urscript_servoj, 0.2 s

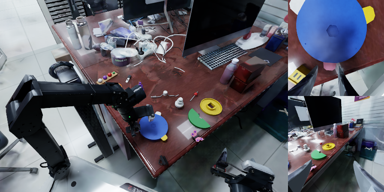R joints 3 1 1 -1 2 7, 241 -291 134, 100 2 -5, 2 -99 -11, 88. L joints -33 93 63 -44 5 27, 277 102 35, 13 -21 -97, -86 -51 -1, 45. Camera -43 -61 654, 61 24 -75, 36 -93 0
servoj([0.0472, 0.0168, 0.0111, -0.0185, 0.0310, 0.1152]) # right
rq_move(0) # right
servoj([-0.5745, 1.6318, 1.1074, -0.7743, 0.0822, 0.4702]) # left
rq_move(125) # left

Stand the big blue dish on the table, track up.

servoj([-0.5798, 1.6456, 1.0920, -0.7444, 0.0891, 0.4781]) # left
rq_move(127) # left
